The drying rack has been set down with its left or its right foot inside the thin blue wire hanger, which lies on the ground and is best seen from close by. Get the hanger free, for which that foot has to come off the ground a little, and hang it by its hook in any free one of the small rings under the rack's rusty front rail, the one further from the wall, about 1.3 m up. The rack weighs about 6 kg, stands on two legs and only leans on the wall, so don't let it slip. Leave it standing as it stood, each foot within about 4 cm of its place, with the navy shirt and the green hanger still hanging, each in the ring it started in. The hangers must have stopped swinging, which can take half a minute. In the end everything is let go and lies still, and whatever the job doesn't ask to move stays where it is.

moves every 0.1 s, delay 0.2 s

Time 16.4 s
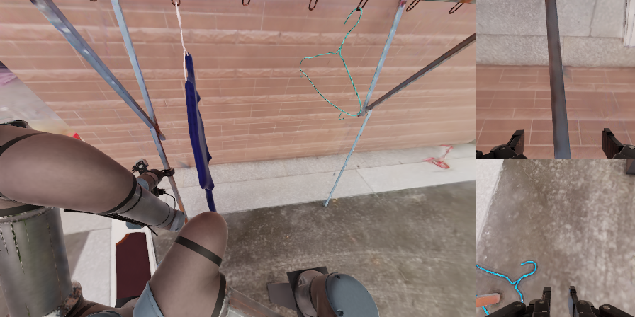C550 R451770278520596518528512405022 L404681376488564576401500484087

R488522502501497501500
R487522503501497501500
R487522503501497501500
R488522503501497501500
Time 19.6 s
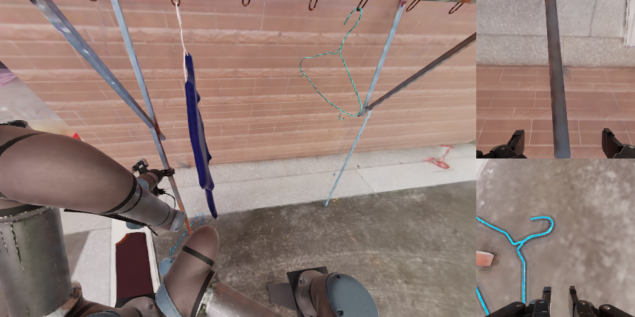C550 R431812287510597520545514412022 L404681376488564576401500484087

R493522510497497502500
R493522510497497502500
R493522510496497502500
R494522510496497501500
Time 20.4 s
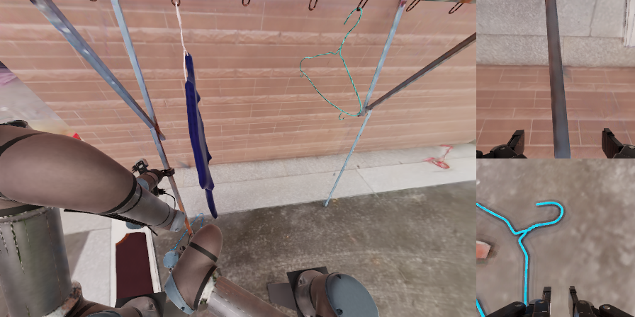C550 R428823292506599515549510413022 L404681376488564576401500484087

R496513510495498502500
R497512509495498502500
R497511509496498502500
R497509508496499501500
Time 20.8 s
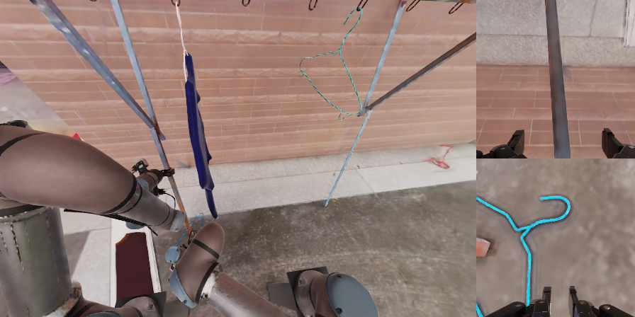C550 R427826294504599511550507414022 L404681376488564576401500484087

R498508507497499501500
R498508506497499501500
R498507506497499501500
R499506505497499501500
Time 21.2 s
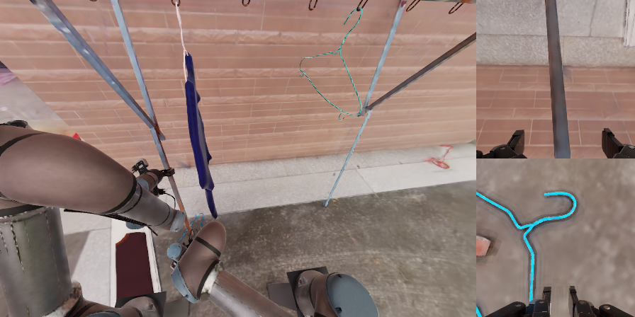C550 R426828296503600508551505414022 L404681376488564576401500484087

R499506505
R499505504
R499504504498500501500
R499503504
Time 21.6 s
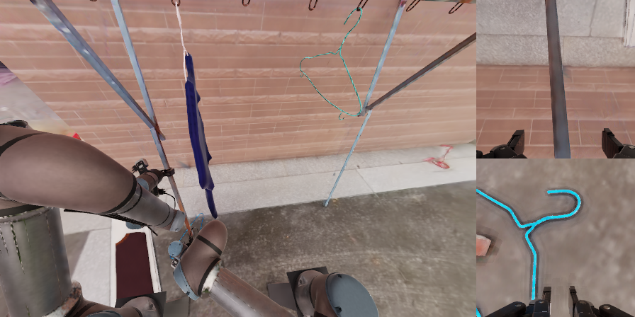C550 R426829297503600506551504414022 L404681376488564576401500484087

R499503504498500501500
R499502504
R499502503498499501500
R499502503
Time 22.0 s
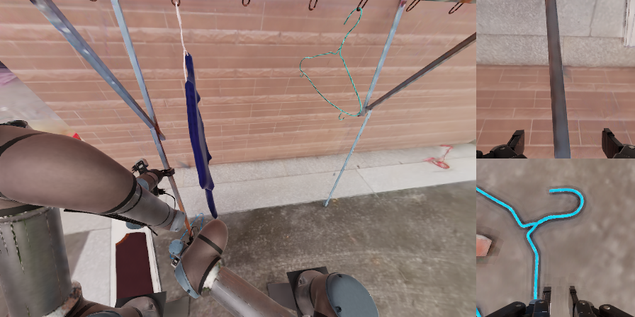C550 R425830298502600505551503414022 L404681376488564576401500484087

R499502503497499501500
R500503504
R500503504
R500503504497500501500
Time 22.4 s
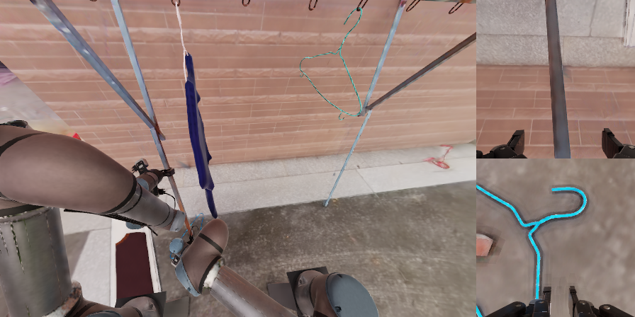C550 R425830299501600503552502415022 L404681376488564576401500484087

R499502504
R499502503
R500502503
R500501502
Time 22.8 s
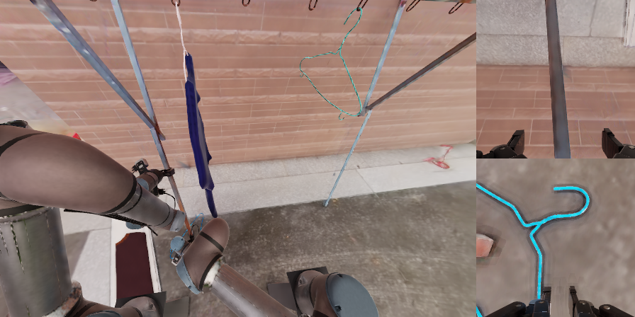C550 R425831299500600501552501415022 L404681376488564576401500484087

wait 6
L499508512
L496525536
L492544558
L490550562
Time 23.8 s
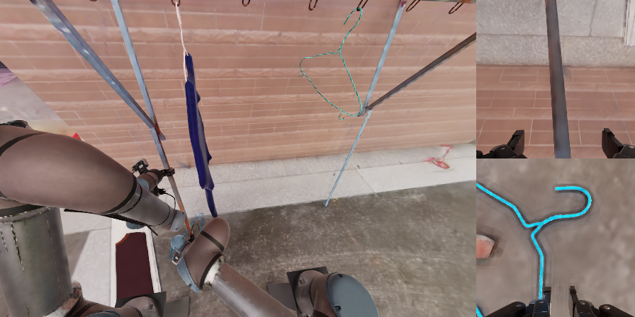C550 R425831300500600500552500415022 L404681377488564576401500484087

L491541549
L493529532
L496517517
L498509508
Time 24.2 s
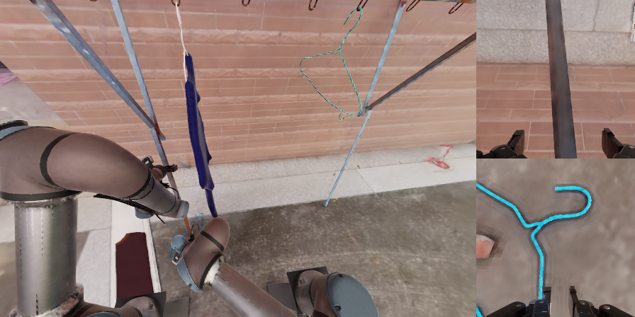C550 R425831300500600500552500415022 L402692391488564576401500484087

L499505503
L499503501
L499502500
hold
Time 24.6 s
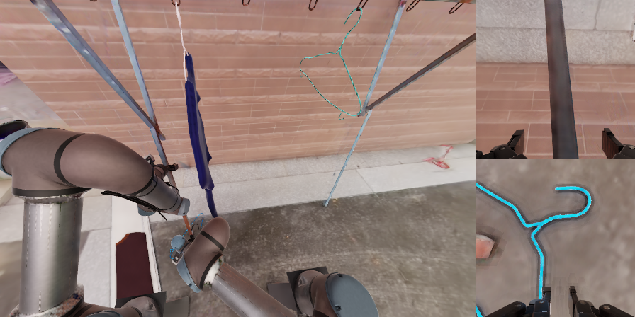C550 R425831300500600500552500415022 L401694393488564576401500484087

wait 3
R500506508
R502518523500501500500
R503524531500502500500
R503521528
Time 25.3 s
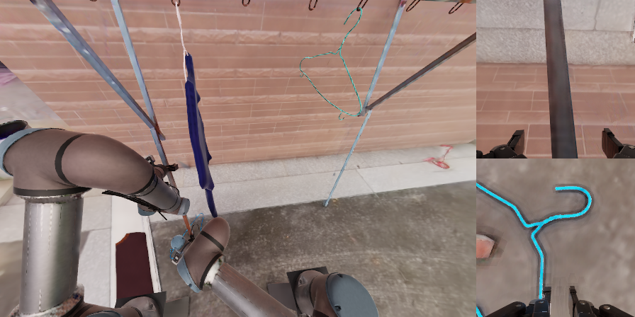C550 R425832302500600500552500414022 L401694393488565575401500484087

R503515520
R502509511
R501505506
R501502503
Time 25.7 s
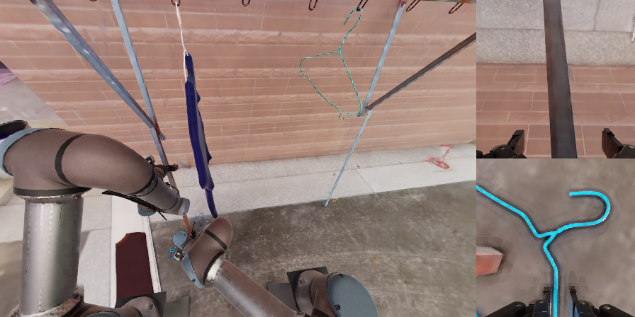C550 R425836307500600500551500414022 L401694392488565575401500484087

R500501501
R500501501
hold
hold
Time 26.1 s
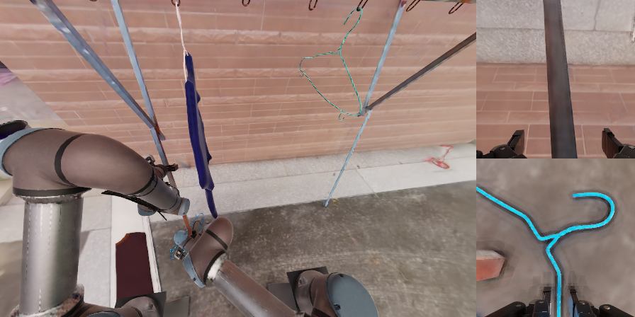C550 R425837308500600500551500414022 L401694392488565575401500484087

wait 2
R500500499
R501501499
R501502499
R501502499
R500503500
R500503500
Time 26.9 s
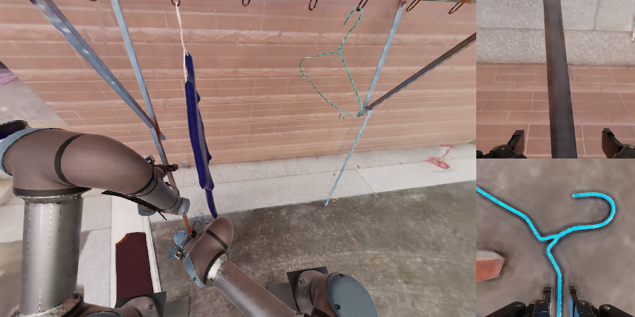C550 R426837307500600500551500414022 L401694392488565575401500484087

R499504500
R500503500
R500503500
R500503500
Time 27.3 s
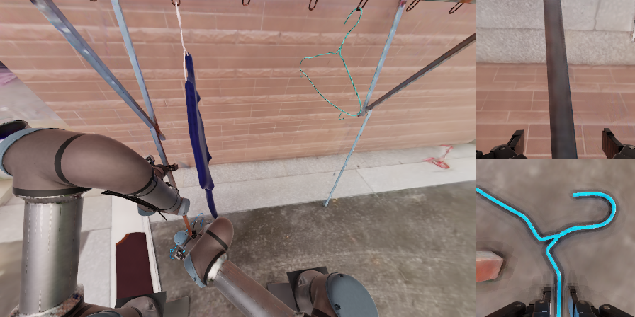C550 R425838308500600500551500414022 L401694392488565575401500484087

R500502500
R500502500
R500502500
R500503500
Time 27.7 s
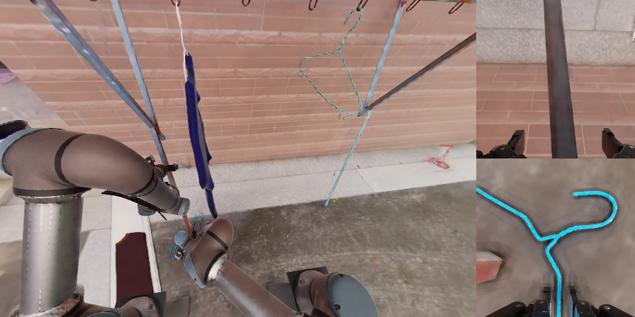C550 R425839308500600500551500414022 L401694393488564576401500484087

R500503500
R500503500
R500502500
R500502500
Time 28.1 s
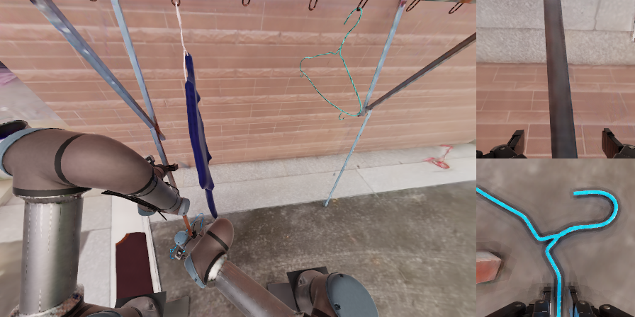C550 R425839308500600500551500414022 L401694393488564576401500484087

R500502500
R500502500
R500500500
R500500500
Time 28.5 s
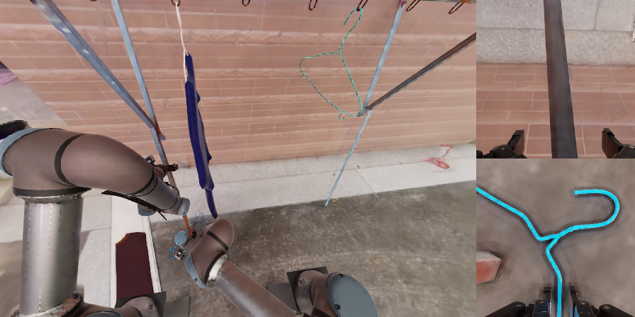C550 R425840308500600500551500414022 L401694393488564576401500484087

R501499500
R501498499
R501497499
R500496499
R499496500
R498496500500500500478
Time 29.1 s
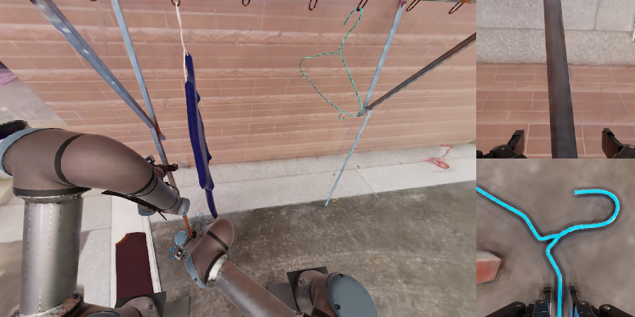C550 R426840307500600500551500414022 L401694393488564576401500484087

R498496501500500500478
R499497500500500500478
R499497500
R499498500500500500488
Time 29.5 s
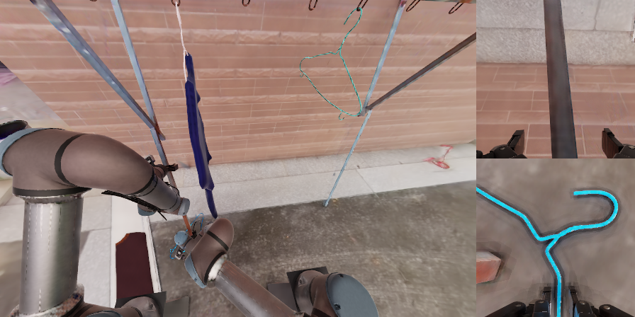C550 R425839308500600500551500414007 L401694393488564576401500484087

hold
hold
hold
hold
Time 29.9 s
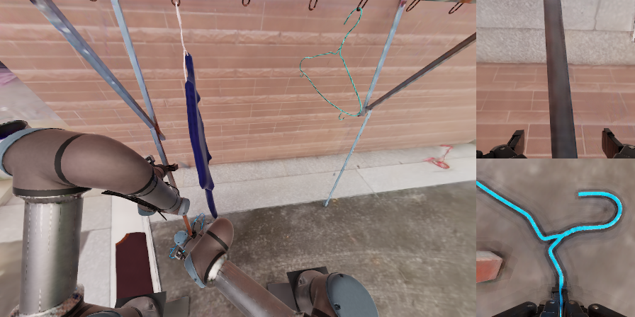C550 R425838308500600500551500414004 L401694393488564576401500484087

hold
L500500500500500500460
L500500500500500500460
L500500500500500500460
hold
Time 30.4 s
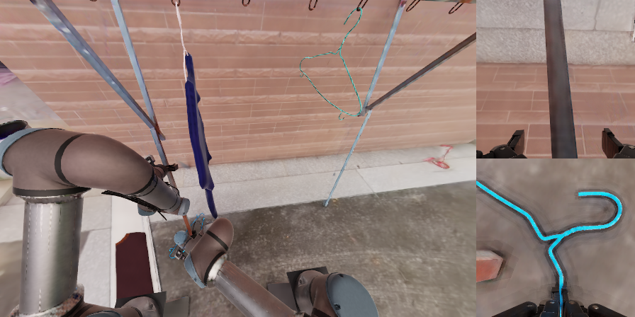C550 R425838308500600500551500414004 L401694393488564576401500484087

L500500500500500500460
L500500500500500500460
L500500500500500500460
L500500500500500500460
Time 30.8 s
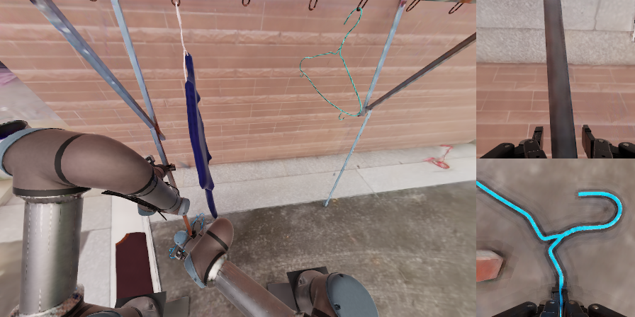C550 R425838308500600500551500414004 L401694393488564576401500484042

L500500500500500500462
L499500500500500500473
L499500500500500500473
L499500500500500500473
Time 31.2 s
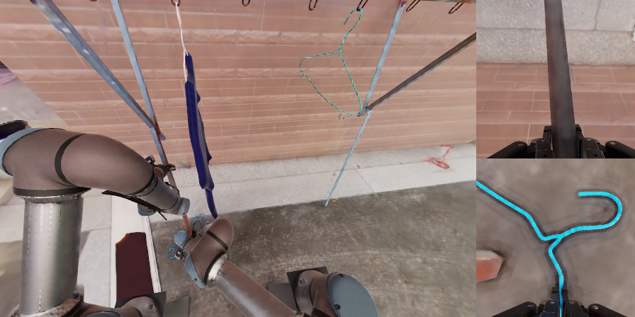C550 R425838308500600500551500414004 L401694393488564576401500485027

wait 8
L500498501
L501496501
L502494501
L503493502
L504491502
L505489503
L505488502501500500490
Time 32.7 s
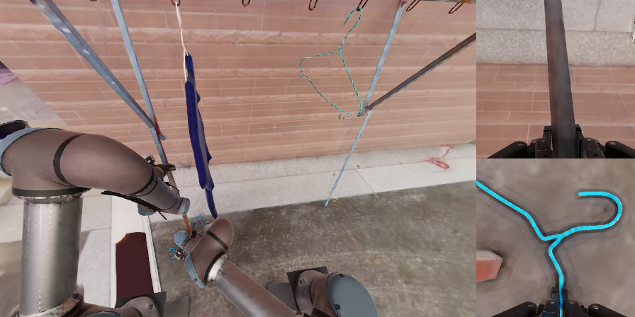C550 R425839308500600500551500414004 L401694393488565575401500484027

L506487501
L507486500502500500490
L507486499
L507485500
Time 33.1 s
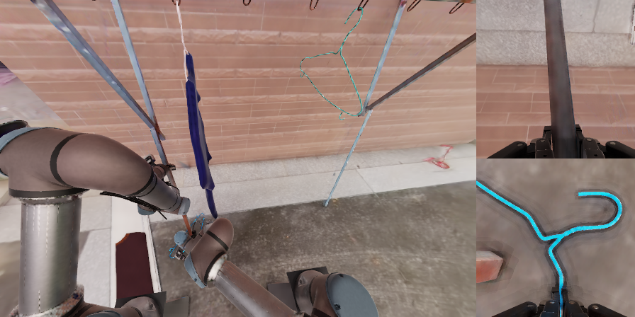C550 R425839308500600500551500414004 L402693392487566574401499484027

L507485501
L507485503502500500490
L507486503
L507486504
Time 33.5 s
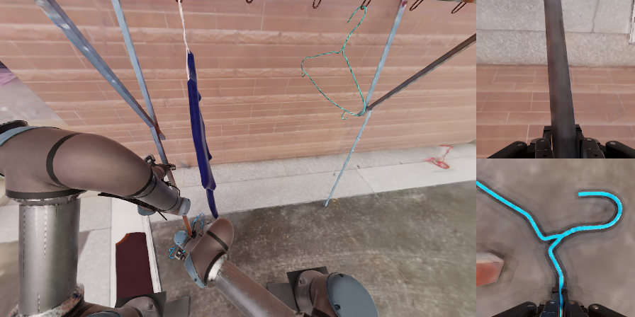C550 R425839307500600500551500414004 L402691391487566574401499483027

L507486504
L507486504502501501490
L507486504
L507486504
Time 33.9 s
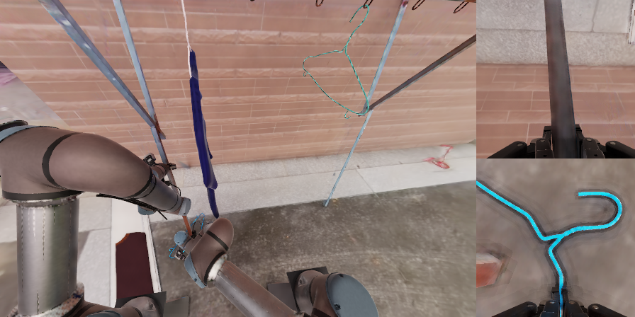C550 R425839307500600500551500414004 L403690391486566574401499483027

L507486503
L506487503
L506487503
L506488503
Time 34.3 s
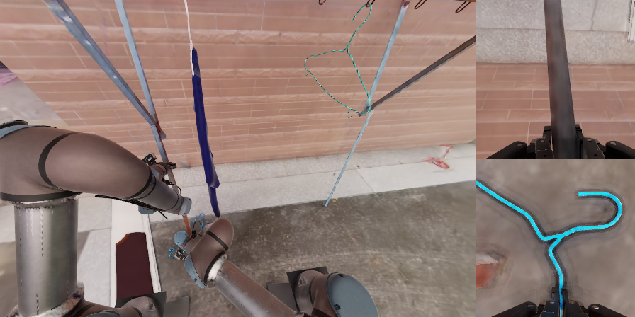C550 R425839307500600500551500414004 L404688392486565574401498483028

L505489503
L505490503
L504491503
L504492503
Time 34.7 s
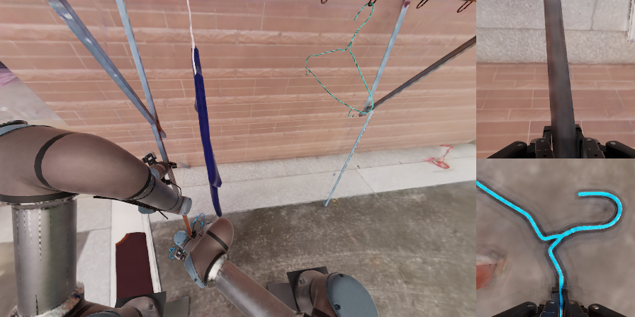C550 R425839307500600500551500414004 L404687392486565574401497483027

L504492503
L504492503
L504492503
R505499497 L504492503
R510498495 L504493503
R511498494 L504493503
R514498493 L504493503
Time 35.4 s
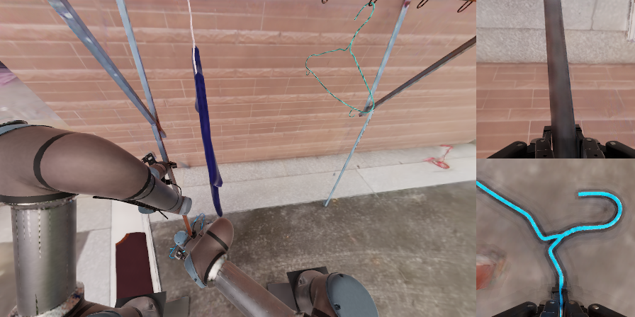C550 R426838307500600500551500414004 L404687392486565574401497483027

R517499492 L504493503
R519499491 L504493503
R519499490 L504493503
R520499489 L504493503
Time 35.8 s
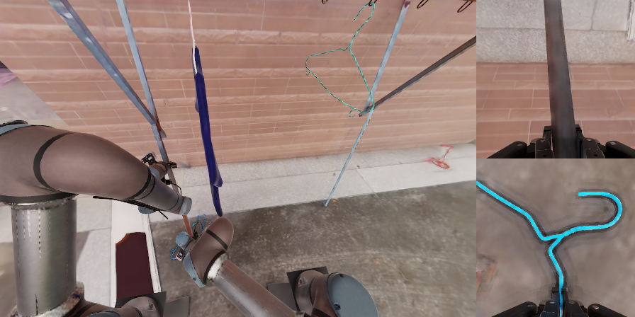C550 R429838305500600500551500414004 L404687392486565574401497483027

R521499489 L504493503
R521500489 L504493503
R521500489 L504493503
R521500489 L504493503
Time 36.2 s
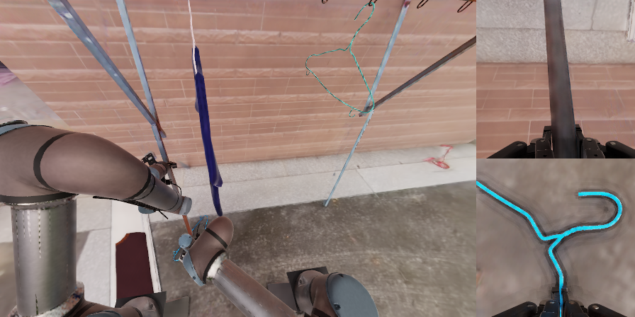C550 R434838303500600500551500414004 L404687392486565574401497483027

R521499489 L504493503
R520499490 L504493503
R519499491 L504493503
R516499492 L504493503
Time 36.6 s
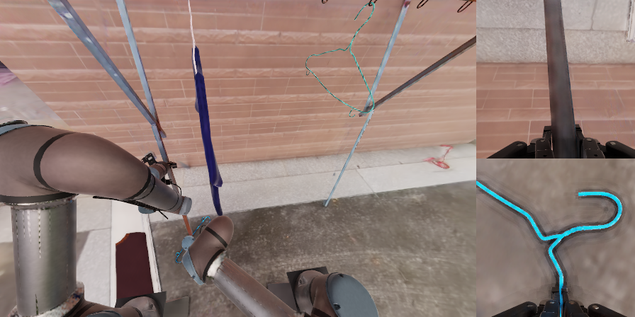C550 R439838300500600500551500414004 L404687392486565574401497483027

R514498493 L504493503
R512496494 L504493503
R511495494 L504493503
R511495495 L504493503
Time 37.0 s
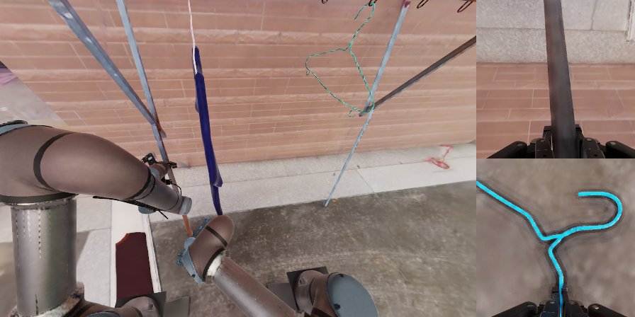C550 R443838298500600500551500414004 L404687392486565574401497483027

R510495495 L504493503
R509495496 L504493503
R508495496 L504493503
R507495496 L504493503
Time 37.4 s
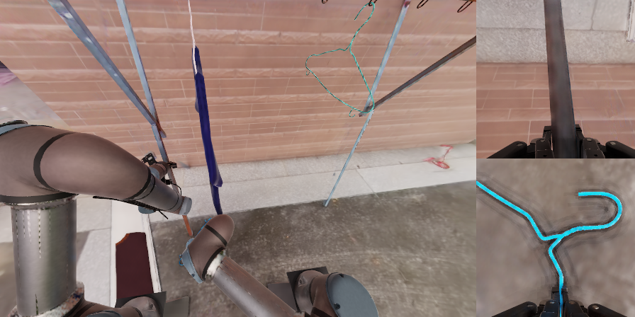C550 R446836296500600500551500414004 L404687392486565574401497483027

R506496497 L504493503
R510493495 L504493503
R514489493 L504493503
R512490494 L504493503
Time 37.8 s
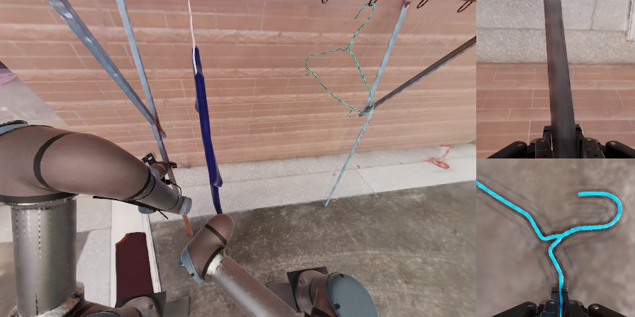C550 R447835295500600500551500414004 L404687392486565574401497483027

R509492496 L504493503
R505495498 L504493503
R503498499 L504493503
L504493503
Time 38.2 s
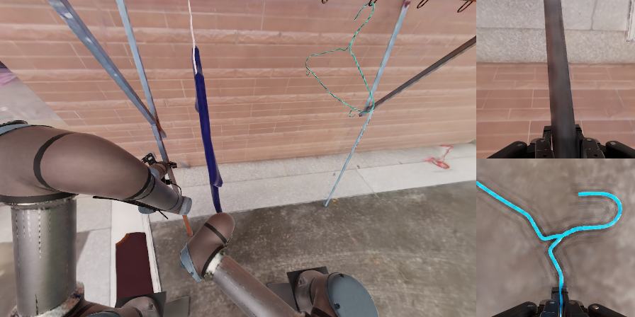C550 R450833294500600500551500414004 L404687392486565574401497483027

L504493503
L504493503
L504493503
L504493503
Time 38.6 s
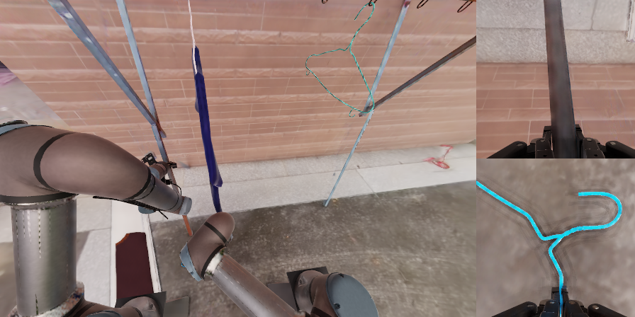C550 R451833294500600500551500414004 L404687392486565574401497483027

L503494503
L502495503503501499490
L501496503503501499490
L500497502503501498490
L500499502
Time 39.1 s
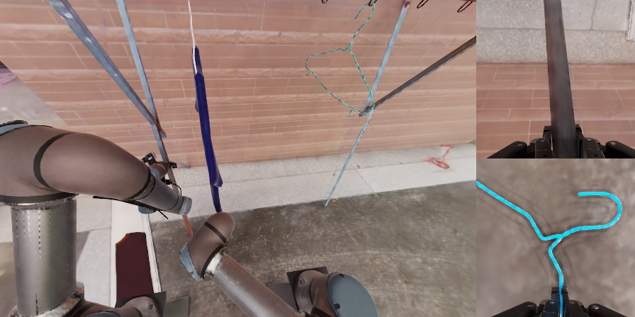C550 R450833294500600500551500414004 L404687392486565575401498483027

L499500502
L499500503
L499500503
L499500504
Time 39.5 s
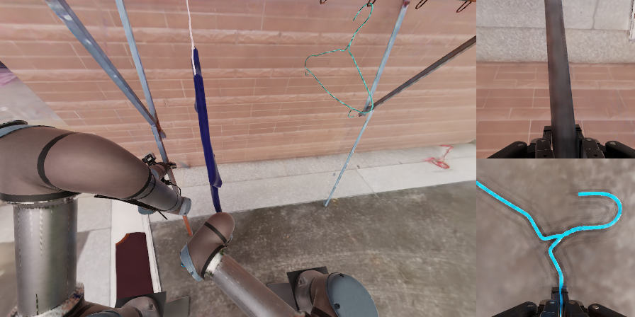C550 R450833294500600500551500414004 L404688391487565575401499484027

L500500504
L499500504
L499500504
L500500504
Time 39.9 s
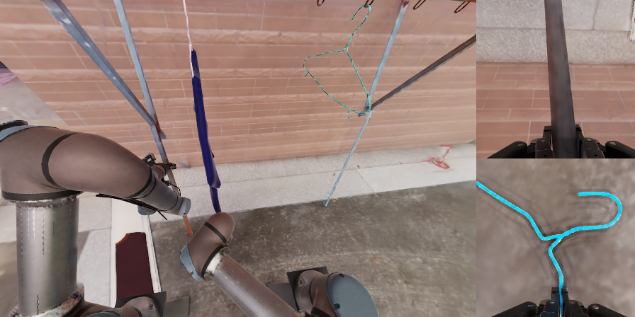C550 R451833294500600500551500414004 L403690392487565575401499484027

L500500504
L500500504502501499490
L500500504
L500500504
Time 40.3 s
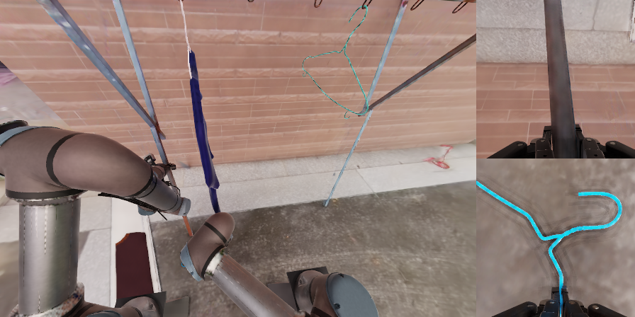C550 R451833294500600500551500414004 L402691392487565575401499484027

L500500504
L500500504
L500499504
L500499504
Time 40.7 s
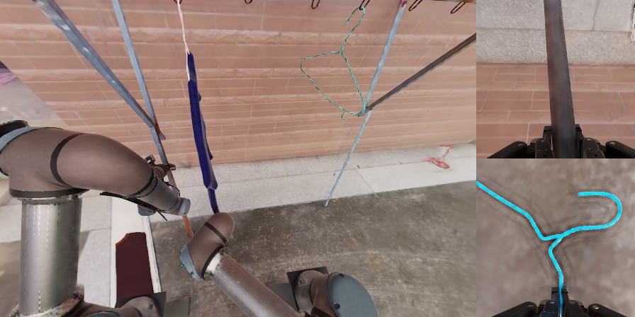C550 R451833294500600500551500414004 L402693392487565575401499484027

L500499504502501499490
L500499503
L500499502
L500500501
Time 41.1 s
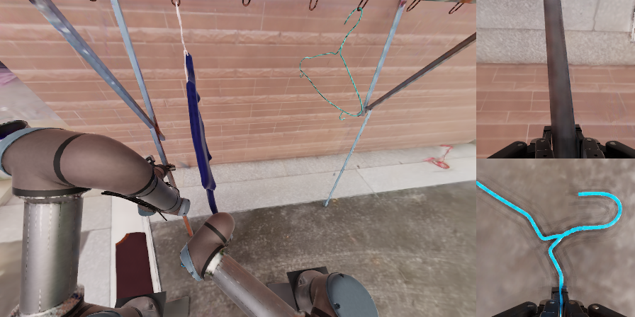C550 R451833294500600500551500414004 L401694392488564575401500484027

L499501501
L499501500501500499530
L499501500500500499530
L499501500500500500530
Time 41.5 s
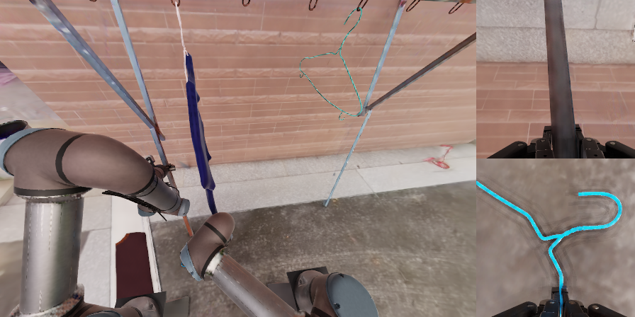C550 R451833294500600500551500414004 L401694392489564576401501485027

L499501500500500500530
L500500500500500500524
L500500500500500500509
hold
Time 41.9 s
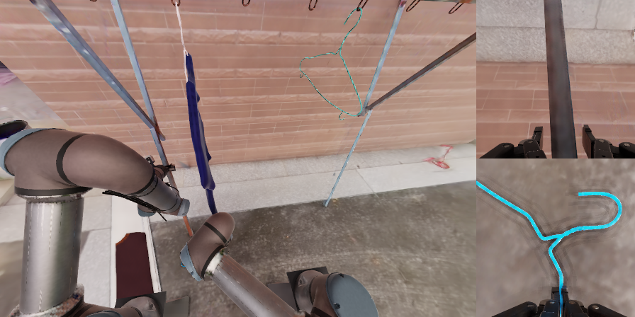C550 R451833294500600500551500414004 L401694392489564576401501485057

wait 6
L501495496
L502490492
L504480483
L506471475
L507465468
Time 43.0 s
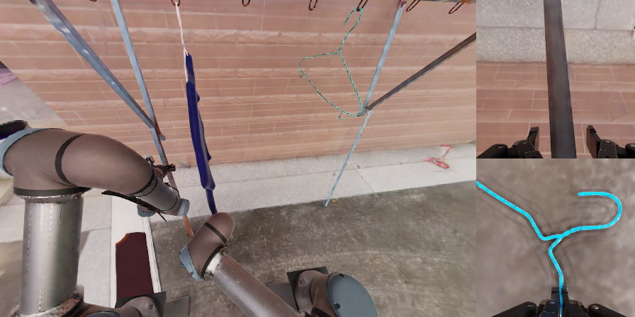C550 R451833294500600500551500414004 L401692391489564576401501485057

L507461465
L506465467
L506470471
L504479480
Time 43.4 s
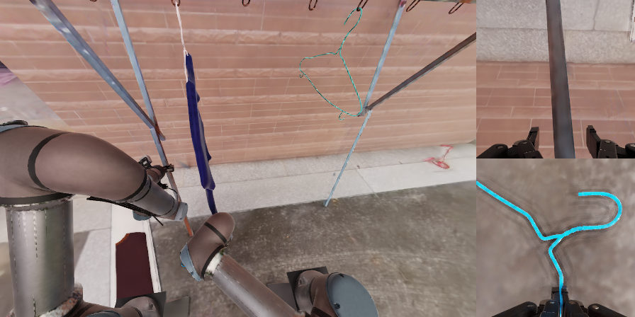C550 R451833294500600500551500414004 L403684384489563576401501485057

L503487487
L502493493
L501497496
L501498498
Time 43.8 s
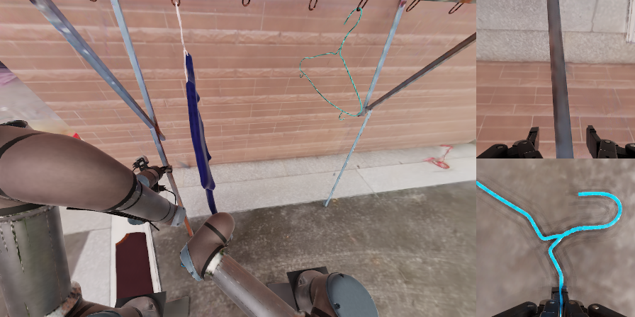C550 R451833294500600500551500414004 L404679379489563576401501485057

hold
hold
hold
hold
